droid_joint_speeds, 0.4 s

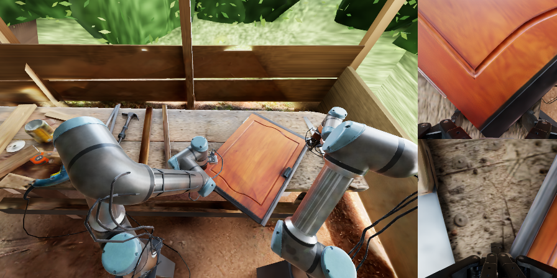R joints 61 -54 91 -127 -90 -18, 643 -561 15, 0 0 -100, 17 98 0, 0. L joints 45 -74 127 -142 -90 -146, 414 132 3, -1 1 -100, -98 -18 0, 87. Camera -61 77 939, 62 2 -78, 5 -100 2

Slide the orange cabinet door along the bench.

[0.11, 0.39, -0.74, 0.34, 0.00, 0.11, 1.00, -0.50, 0.05, -0.07, 0.02, 0.02, -1.01, 0.00]
